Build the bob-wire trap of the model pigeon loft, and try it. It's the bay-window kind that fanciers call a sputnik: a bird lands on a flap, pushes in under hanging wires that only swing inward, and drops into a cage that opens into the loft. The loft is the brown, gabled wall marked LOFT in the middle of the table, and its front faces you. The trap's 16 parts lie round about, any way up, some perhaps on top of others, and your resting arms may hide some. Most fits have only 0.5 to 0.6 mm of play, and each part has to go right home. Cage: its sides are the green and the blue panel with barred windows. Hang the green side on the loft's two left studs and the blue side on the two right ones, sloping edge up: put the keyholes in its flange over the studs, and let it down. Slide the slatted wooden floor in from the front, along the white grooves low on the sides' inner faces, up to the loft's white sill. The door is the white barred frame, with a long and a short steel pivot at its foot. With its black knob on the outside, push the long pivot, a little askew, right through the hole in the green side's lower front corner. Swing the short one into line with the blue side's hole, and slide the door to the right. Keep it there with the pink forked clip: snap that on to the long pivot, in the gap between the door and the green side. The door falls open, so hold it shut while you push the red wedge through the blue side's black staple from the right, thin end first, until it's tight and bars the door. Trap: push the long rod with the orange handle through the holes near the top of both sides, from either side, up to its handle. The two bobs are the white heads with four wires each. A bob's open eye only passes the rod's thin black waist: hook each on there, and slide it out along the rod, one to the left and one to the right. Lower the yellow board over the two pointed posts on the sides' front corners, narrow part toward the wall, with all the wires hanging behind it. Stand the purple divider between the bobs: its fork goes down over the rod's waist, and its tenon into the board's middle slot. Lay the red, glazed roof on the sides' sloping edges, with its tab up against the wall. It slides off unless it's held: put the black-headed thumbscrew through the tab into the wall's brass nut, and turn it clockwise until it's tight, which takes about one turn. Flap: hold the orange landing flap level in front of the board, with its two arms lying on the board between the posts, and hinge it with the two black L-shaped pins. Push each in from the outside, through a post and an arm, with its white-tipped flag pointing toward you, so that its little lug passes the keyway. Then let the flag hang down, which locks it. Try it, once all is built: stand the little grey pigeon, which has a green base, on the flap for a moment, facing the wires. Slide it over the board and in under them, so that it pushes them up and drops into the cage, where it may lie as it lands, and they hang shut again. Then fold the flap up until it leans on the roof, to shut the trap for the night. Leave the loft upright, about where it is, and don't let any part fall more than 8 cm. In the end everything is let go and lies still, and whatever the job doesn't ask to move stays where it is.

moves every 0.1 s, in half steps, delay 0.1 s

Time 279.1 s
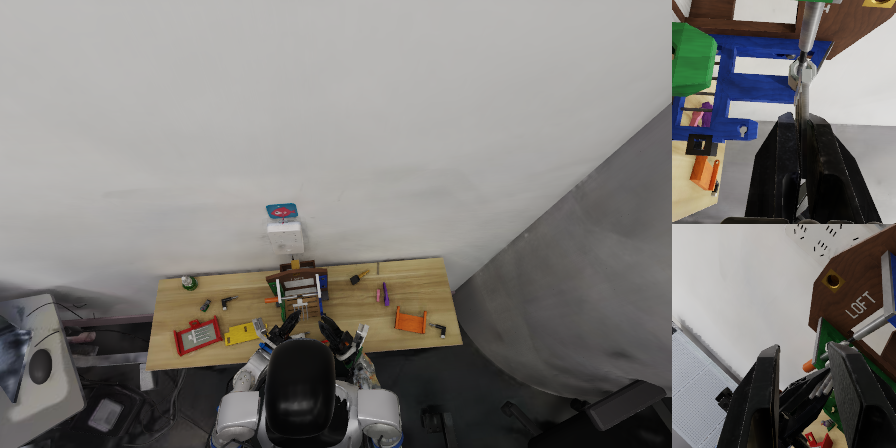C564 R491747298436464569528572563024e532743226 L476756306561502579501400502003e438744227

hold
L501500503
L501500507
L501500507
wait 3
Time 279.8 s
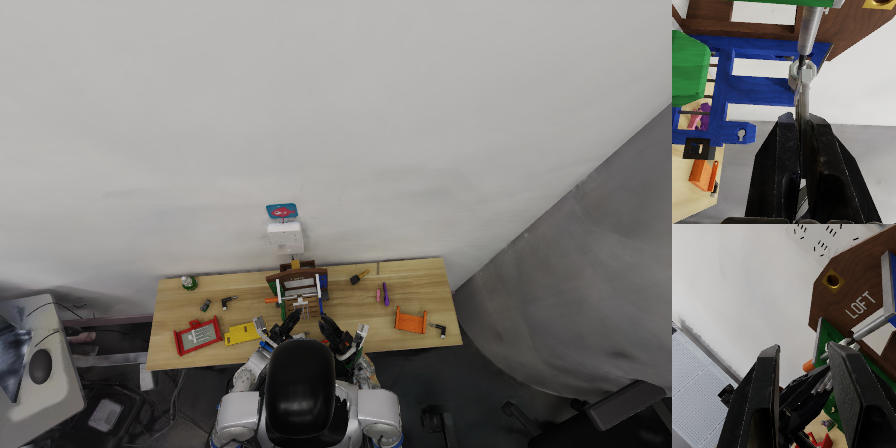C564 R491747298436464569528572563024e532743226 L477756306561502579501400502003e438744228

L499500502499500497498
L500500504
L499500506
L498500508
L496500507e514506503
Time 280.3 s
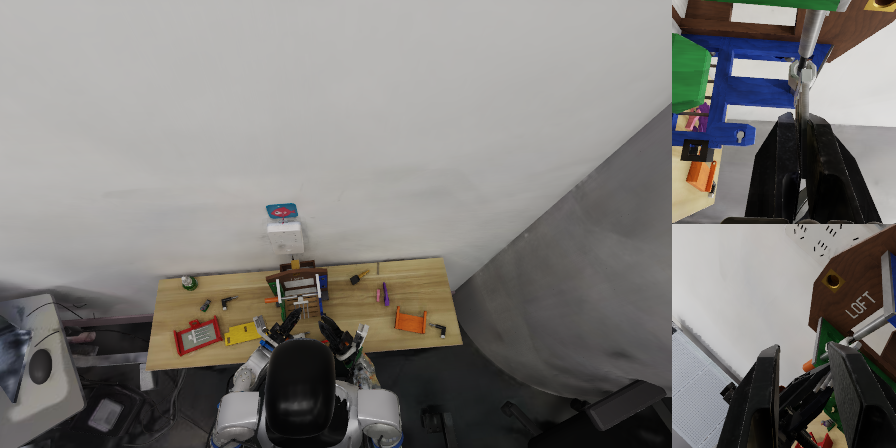C564 R491747298436464569528572563024e532743226 L477756307562502579500400502003e439744228

L496500507e517506502
L494502508
L496502509
L496502507
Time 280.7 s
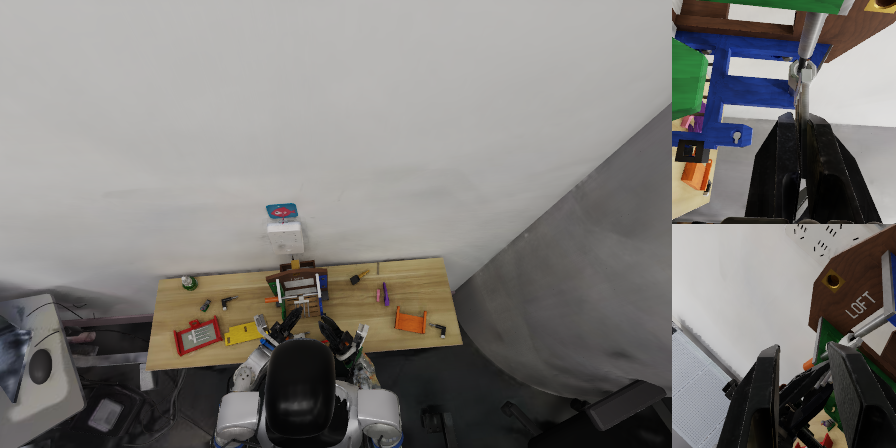C564 R491747298436464569528572563024e532743226 L477755308562501578498400503003e440745229

L496502507
L495502506
L495502506
L495502506
L495502506
L495502506
L495502506
L495502506
L496502507
L495502506
L495502506
L495500506
L495502502
L496502496
L494500495501496503497
L495500493
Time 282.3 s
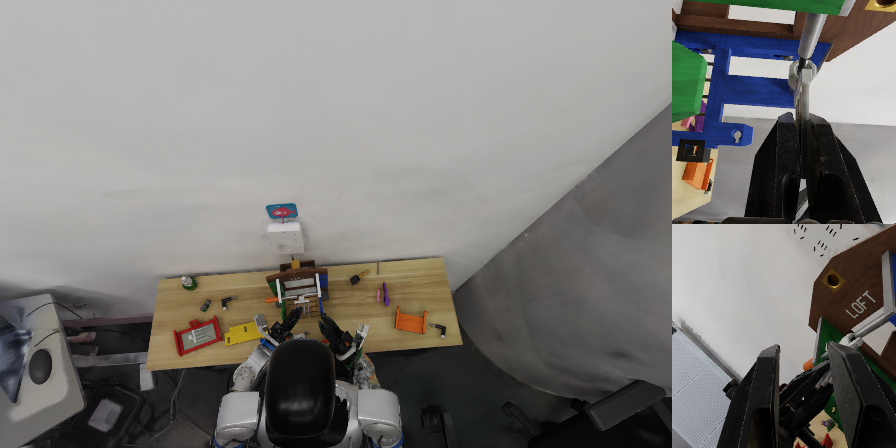C564 R491747298436464569528572563024e532743226 L477756307562501579499400503003e440745228

L497498496
L501496498e513502495
L502498501e517504497
L502502501
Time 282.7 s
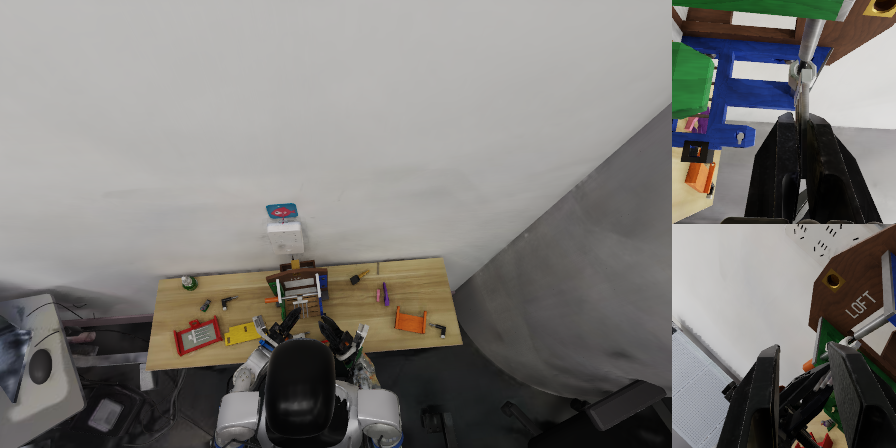C564 R491747298436464569528572563024e532743226 L477755308560501580499400502003e441745228

L501504498
L498506499
L496502498
L496500500
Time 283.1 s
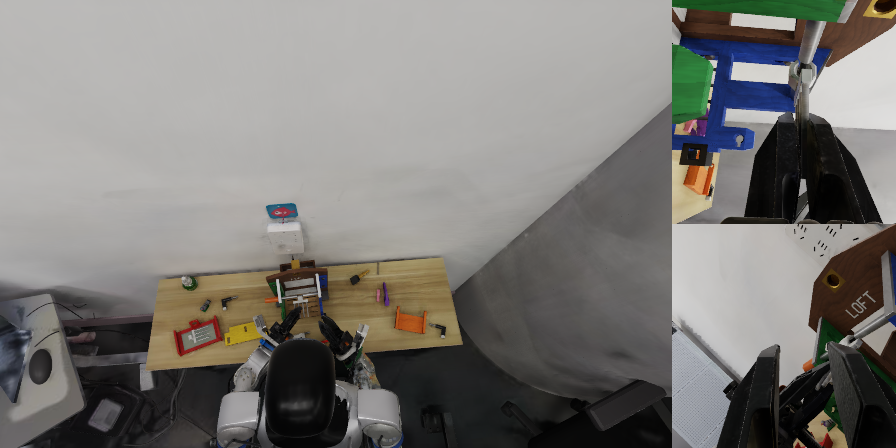C564 R491747298436464569528572563024e532743226 L476756308561501580499400502003e442745228

L496498500
L497498501
L499498502
L499498502e513504500
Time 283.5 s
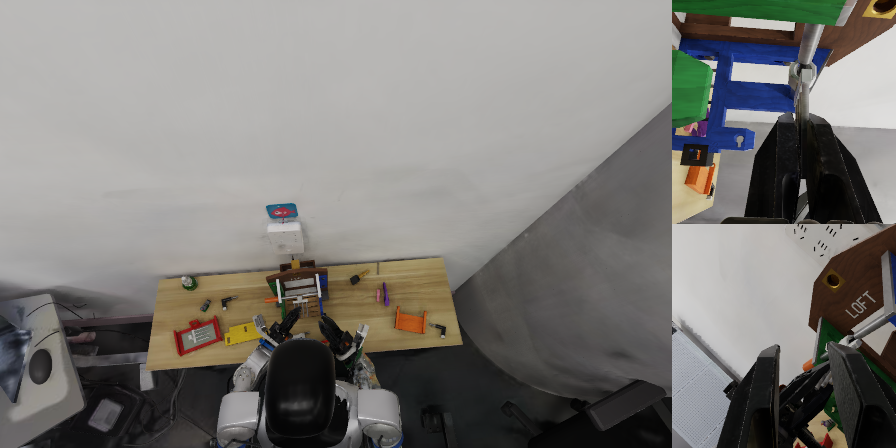C564 R491747298436464569528572563024e532743226 L476756308561501579500400502003e443745228

L498500504e514504503
L497502505
hold
hold
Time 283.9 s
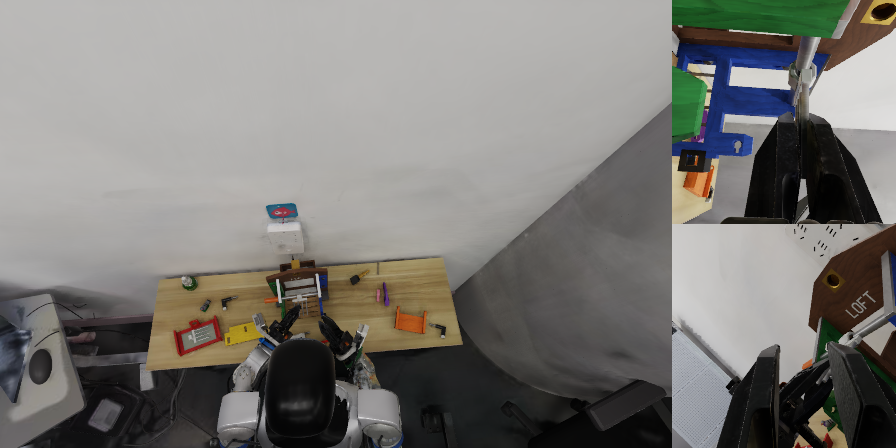C564 R491747298436464569528572563024e532743226 L476755309560501580500400502003e444746229

hold
hold
L500502500
L501500503502498501497
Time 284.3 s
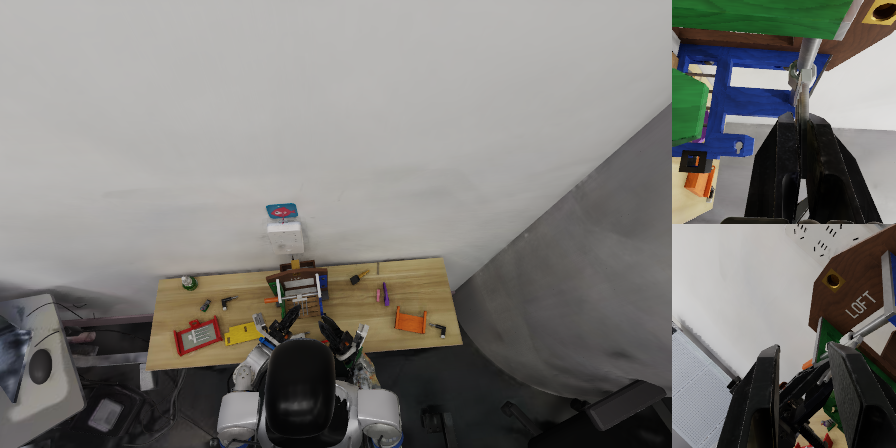C564 R491747298436464569528572563024e532743226 L476756309561502579500400502003e444746229

hold
hold
L503496499
L503494499
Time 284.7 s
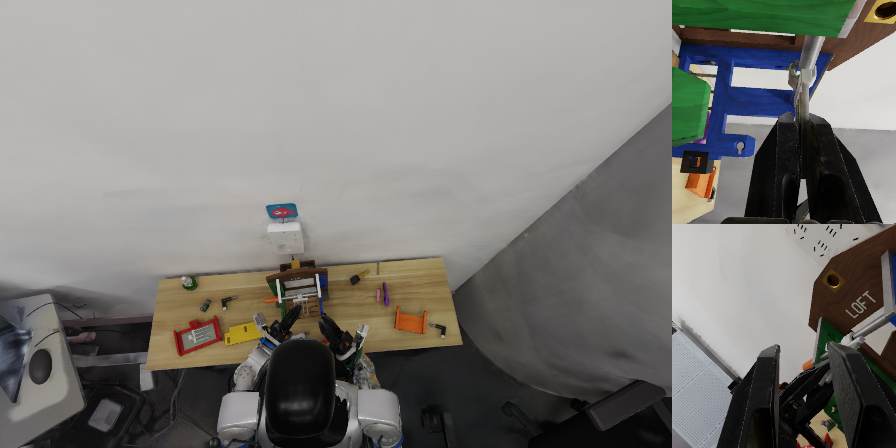C564 R491747298436464569528572563024e532743226 L476756309560502580500400502003e444746229

L505496498
L506498496
L506502496
L505502498
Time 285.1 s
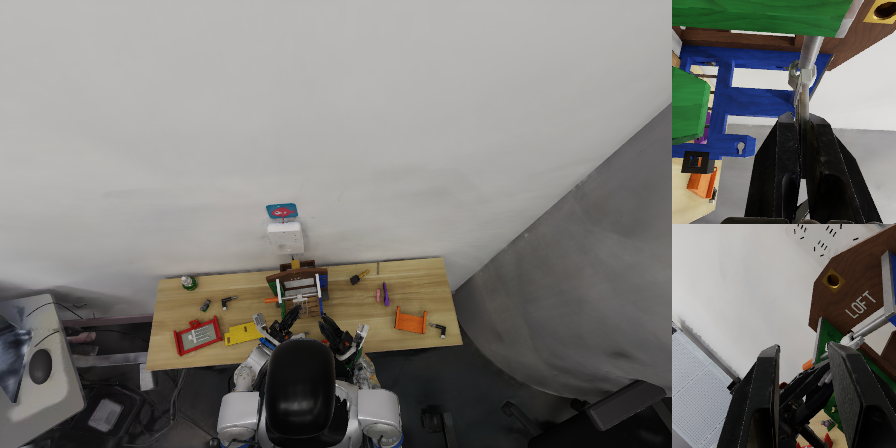C564 R491747298436464569528572563024e532743226 L476756309560502580501400502003e445746229

L506502501
L505504503
L507500504
L505498503
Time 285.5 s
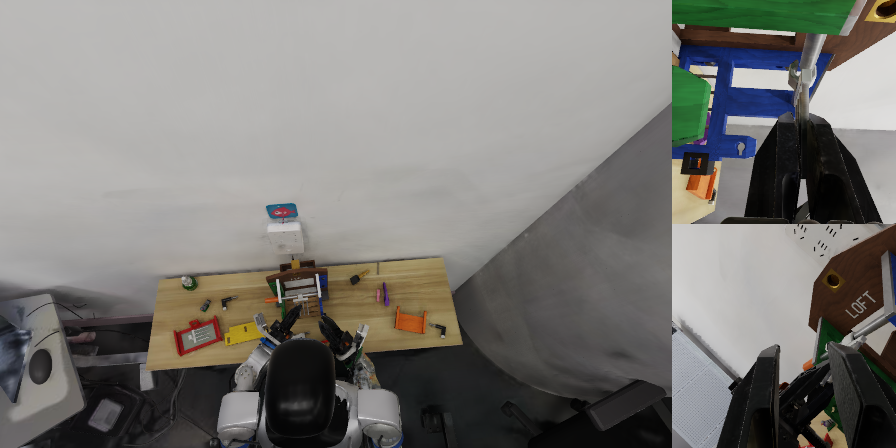C564 R491747298436464569528572563024e532743226 L477756309560501580501400501003e445746229

L506496501
L507496499e513502500
L508498497e514502498
L506500496
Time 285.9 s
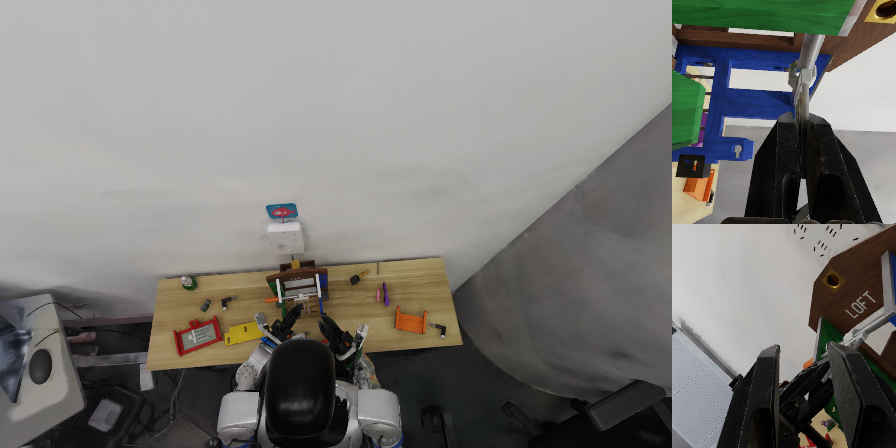C564 R491747298436464569528572563024e532743226 L478756310560501580499400502003e446746229

hold
hold
hold
hold
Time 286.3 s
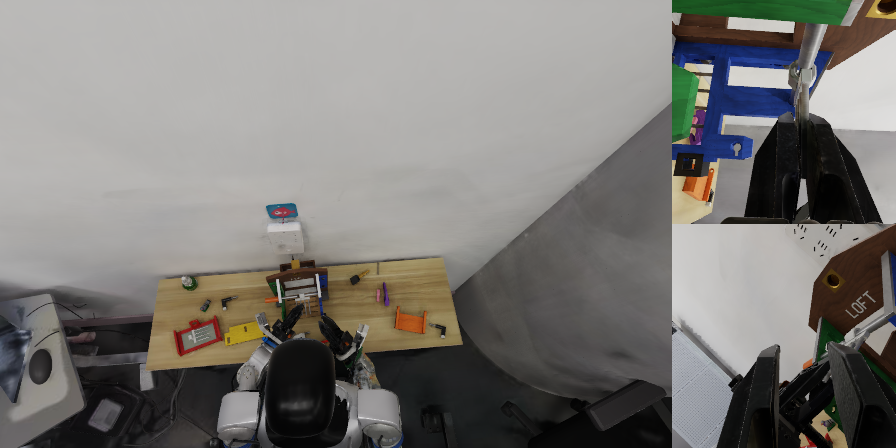C564 R491747298436464569528572563024e532743226 L478756309560501580500400501003e447747229

hold
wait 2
L506500501
L513500502
L517502502
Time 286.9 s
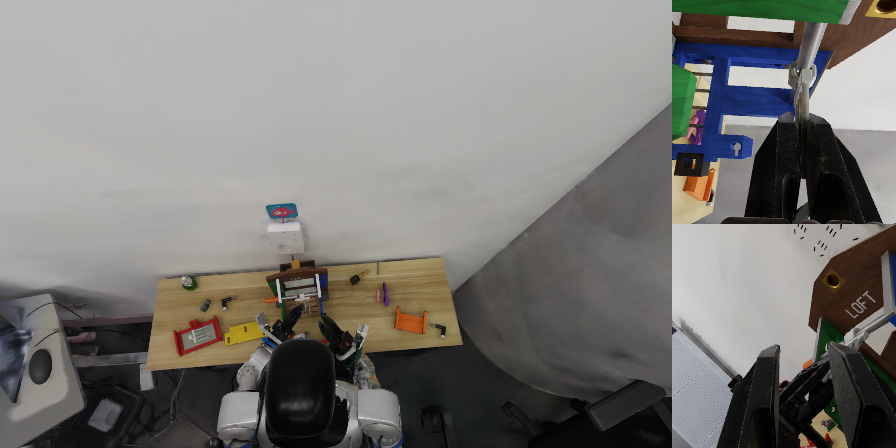C564 R491747298436464569528572563024e532743226 L478756309560501580500400501003e447747229

L521502504
L516500504
L516502504
L516502504
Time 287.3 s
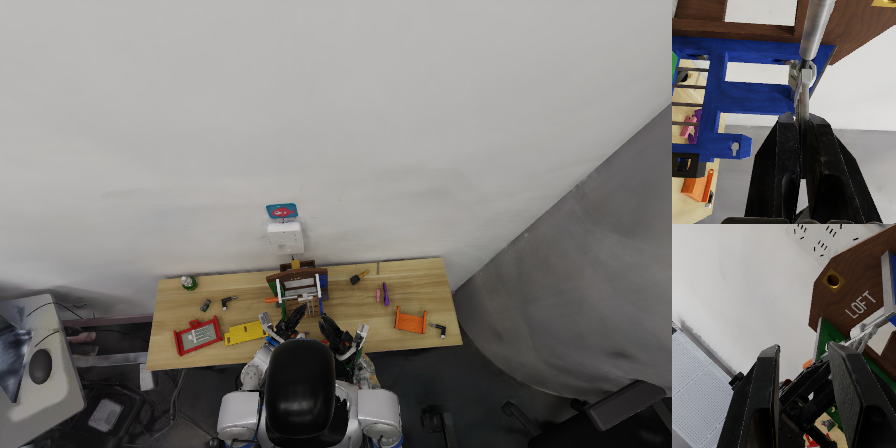C564 R491747298436464569528572563024e532743226 L480756310560501580501400501003e449747229

L514502503
L514502503
L519500503
L516500504
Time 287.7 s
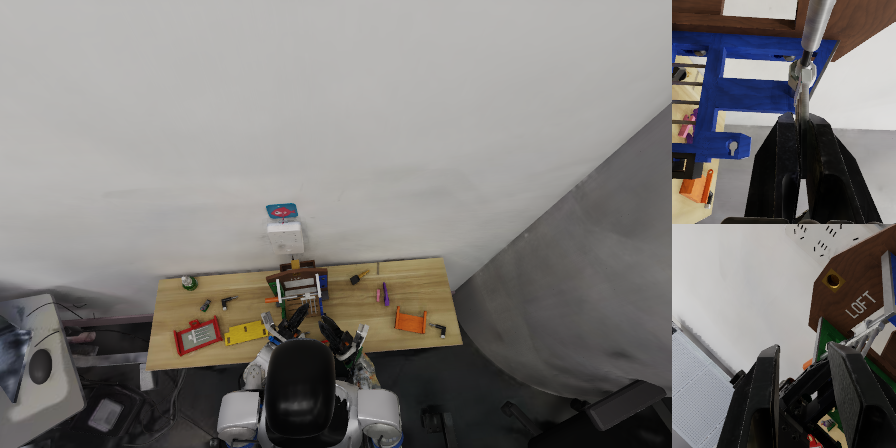C564 R491747298436464569528572563024e532743226 L483756310560501580501400501003e450747229

L510502503
L506502501
L504502500
L504500500
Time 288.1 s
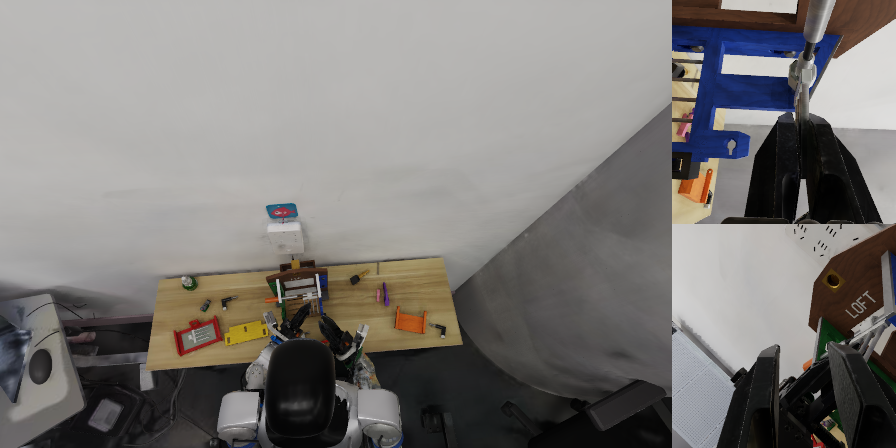C564 R491747298436464569528572563024e532743226 L483756310560501580501400501003e451747230

L504500500
hold
hold
hold
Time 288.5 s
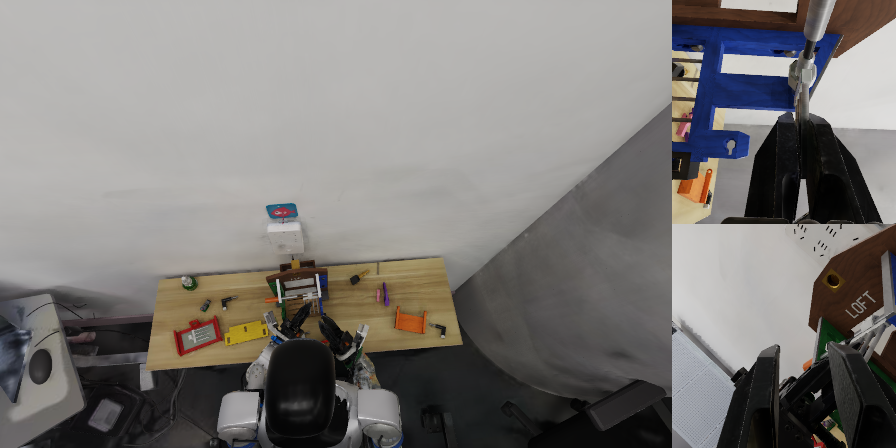C564 R491747298436464569528572563024e532743226 L484756310560501580501400501003e451747230

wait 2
L500500500500502500514
L500500500500502500511
L500500500501500498508
hold
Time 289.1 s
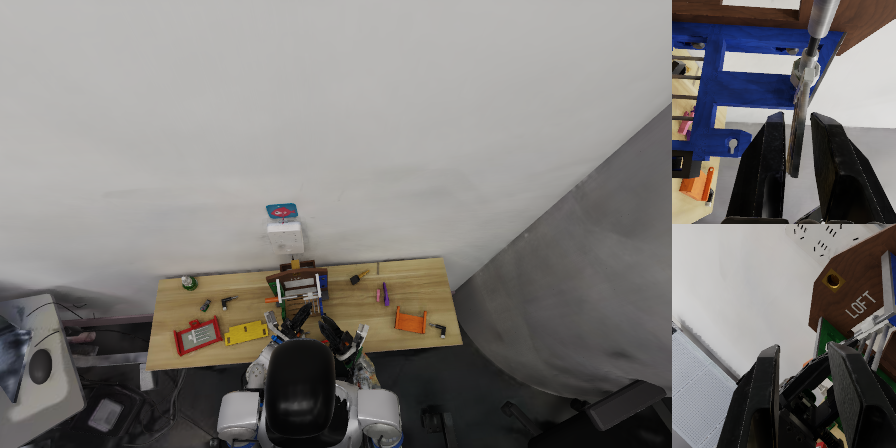C564 R491747298436464569528572563024e532743226 L484756310561502580501400502012e451747230

hold
hold
L488500488
L482500478
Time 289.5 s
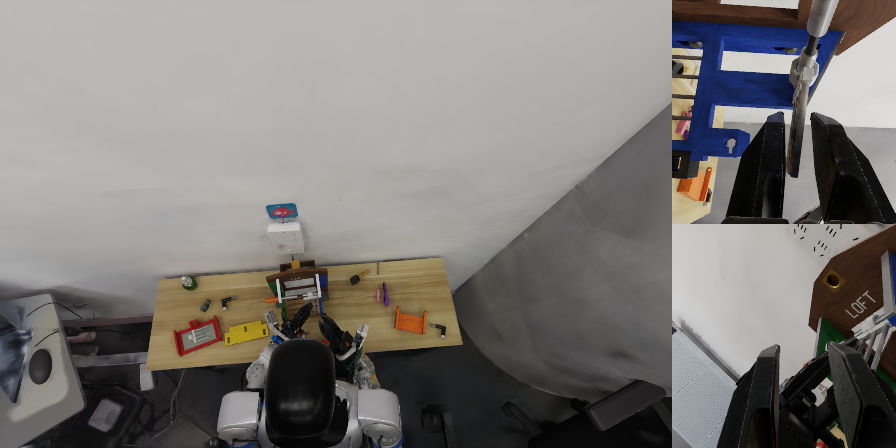C564 R491747298436464569528572563024e532743226 L484756310560501580500400502012e450747229

L479496474
L482492482
L485492486
L486492488
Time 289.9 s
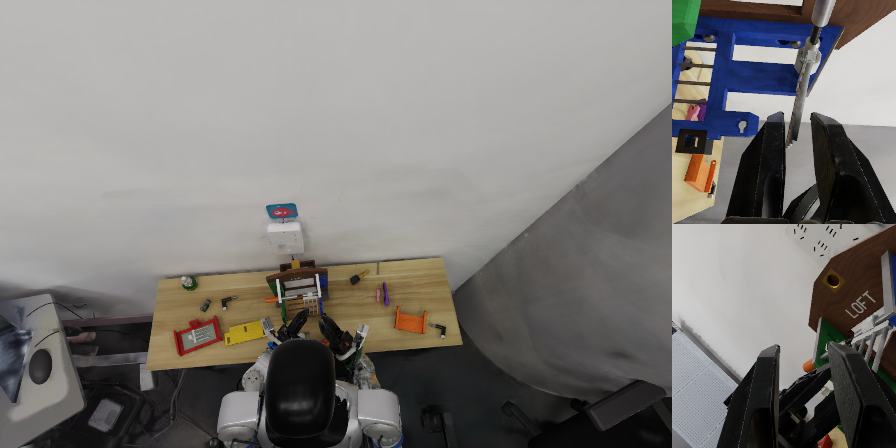C564 R491747298436464569528572563024e532743226 L481757305560502580500400502012e449745225

L486494488
L486494488
L486494488
L486494488
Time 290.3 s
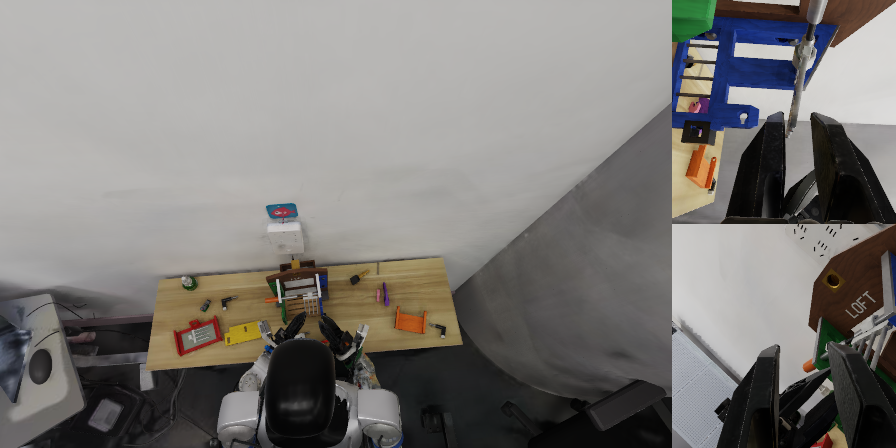C564 R491747298436464569528572563024e532743226 L479756303560502580500400502012e448745224

L490494493
L493496496
L496496500
L496496500
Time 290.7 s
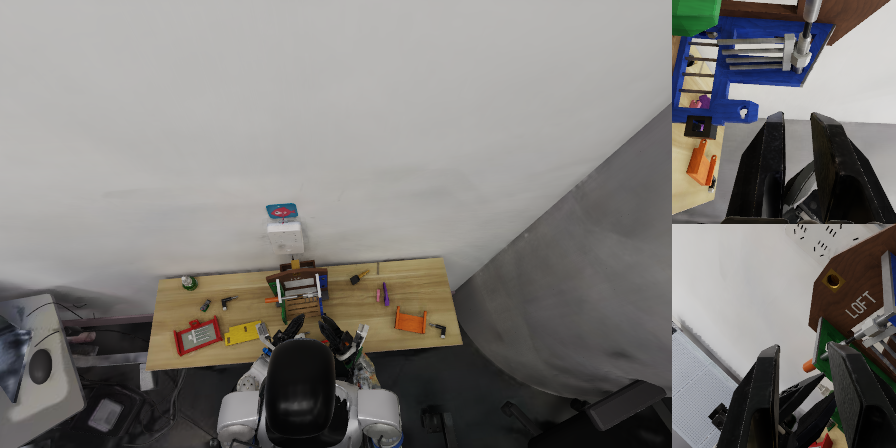C564 R491747298436464569528572563024e532743226 L479756302560501580500400501012e447744223

L496496500
L495498502
L496498500
hold
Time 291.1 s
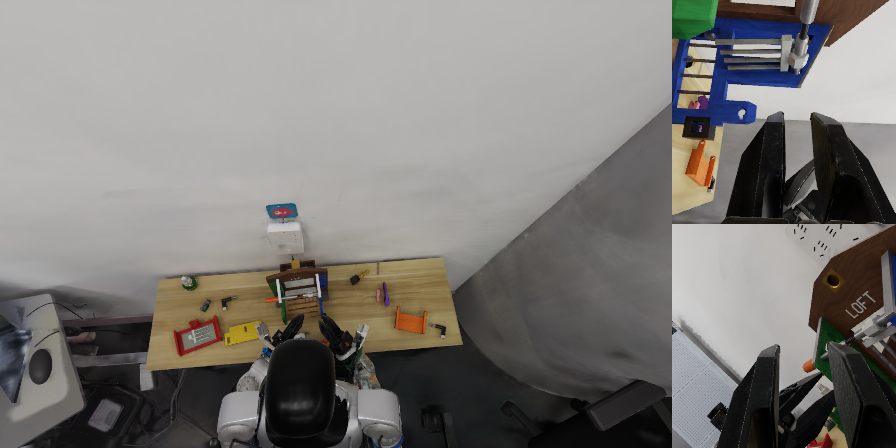C564 R491747298436464569528572563024e532743226 L478756302560501580500400501012e447744223

hold
hold
hold
hold
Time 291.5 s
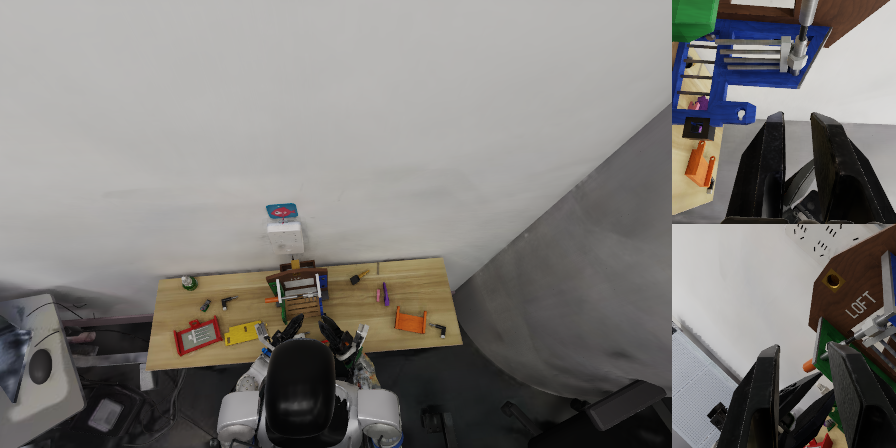C564 R491747298436464569528572563024e532743226 L478756302560501580500400501012e447744223

hold
hold
hold
hold
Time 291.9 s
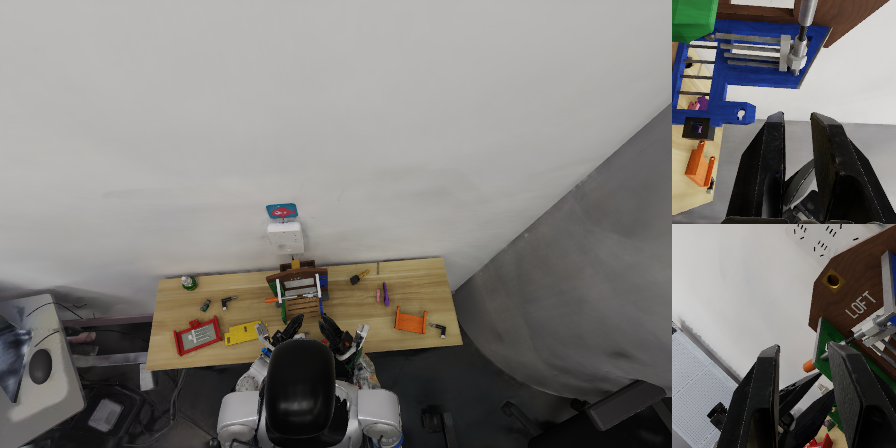C564 R491747298436464569528572563024e532743226 L478756302560501580500400501012e446744223

hold
L499510488505510513537
L498518477511518523537
L489538459519534547524
L480552450524544559506
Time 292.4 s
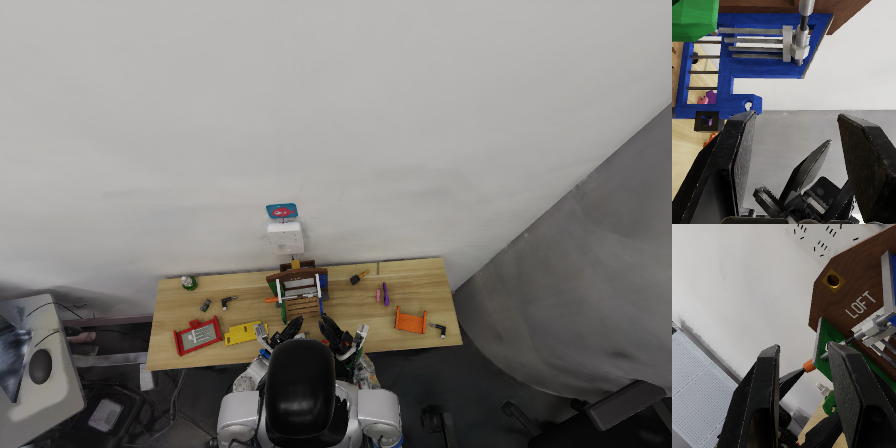C564 R491747298436464569528572563024e532743226 L478757299568503573511401494048e441743223

L463566448525552571500
L451568455525552575500
L434568467523552579500
L420568476523550580500
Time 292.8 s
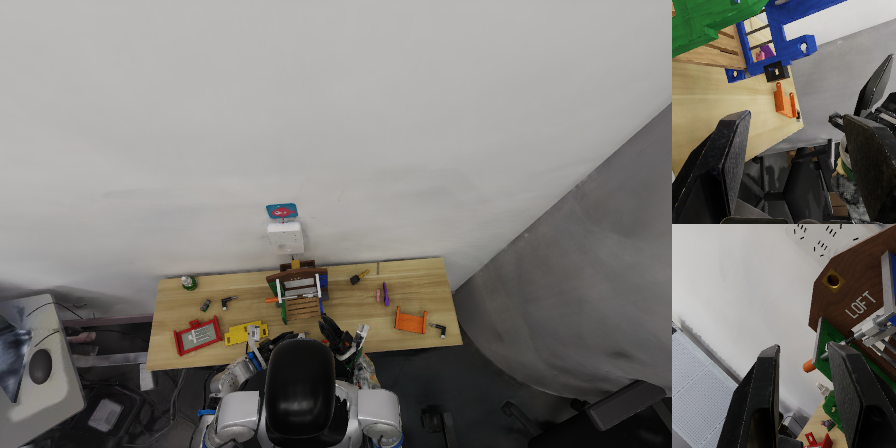C564 R491747298436464569528572563024e532743226 L470768290583528549546416470048e427738227

L402564494522546582500
L388558505521544584500
L372548519520542586500
L363540528519540588500
